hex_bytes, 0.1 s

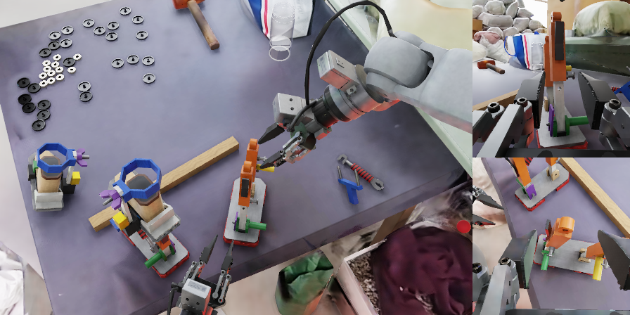R 51 775 516, -67 74 -6, -3 6 100, 58. L -26 890 382, 37 -16 92, 93 1 -37, 33. Camera 1030, 0 84 55, 100 0 0

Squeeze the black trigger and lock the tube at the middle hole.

80F7FF81F7EA859859681800800800800800800A93
